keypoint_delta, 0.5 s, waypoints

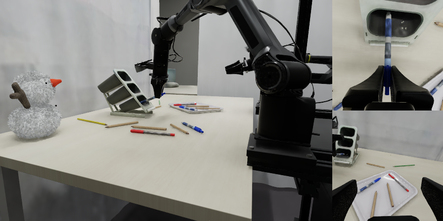R 299 -16 1011, -94 22 28, 25 -15 96, 100. L -32 85 838, -8 98 21, 24 -18 95, 11. Camera 181, 0 18 98, 100 0 0

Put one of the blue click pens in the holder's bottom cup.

R500500500 L470514507499502492503499506
